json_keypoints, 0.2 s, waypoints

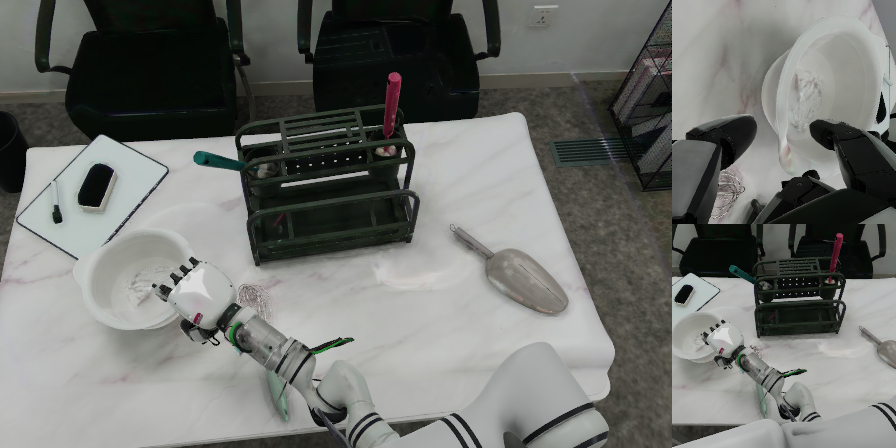R 560 26 160, 60 0 -80, 77 -24 59, 43, tips 34 59 159, 32 126 169, 8 89 98, -11 88 90, -30 88 85. Camera 135 215 1081, 25 -45 -86, -88 -48 0
{"arm": {"points": [487.6, 25.7, 255.8, 535.8, 33.2, 141.8, 584.4, 18.3, 178.6], "thumb": [34.4, 58.6, 159.3], "index": [32.1, 125.9, 169.2], "middle": [8.3, 88.8, 97.9], "ring": [-10.9, 87.7, 89.6], "little": [-30.0, 87.7, 84.7]}}

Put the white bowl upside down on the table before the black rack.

{"arm": {"points": [498.4, 25.3, 240.7, 544.4, 33.5, 124.9, 597.8, 17.0, 165.6], "index": [32.0, 125.2, 169.0]}}
